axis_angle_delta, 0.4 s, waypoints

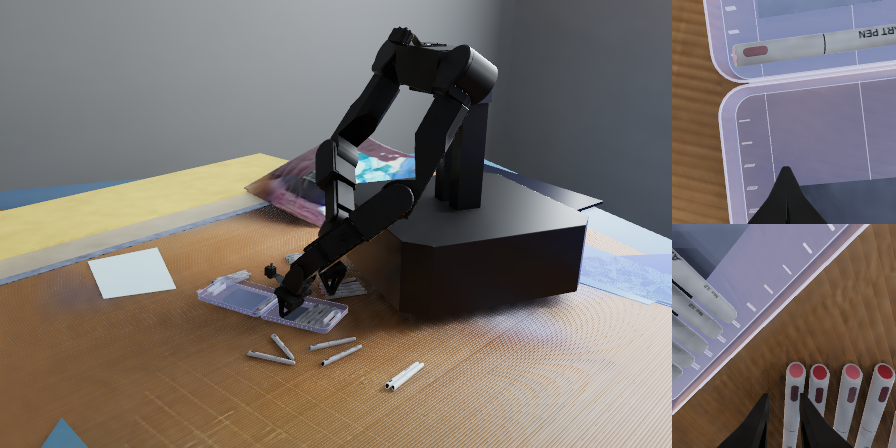R 317 33 32, 0 -1 -100, 0 -100 1, 19. L 483 96 15, 30 -30 -90, -79 -61 -6, 0. Camera 908 1682 881, -32 -88 -34, -94 35 0

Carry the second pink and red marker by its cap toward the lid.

right position: -1.3 -0.1 -0.8; rotation: 0.00 0.00 -1.00 3.0; gripper: 1.8
left position: -0.5 0.1 -0.4; rotation: 0.67 0.74 -0.07 1.1
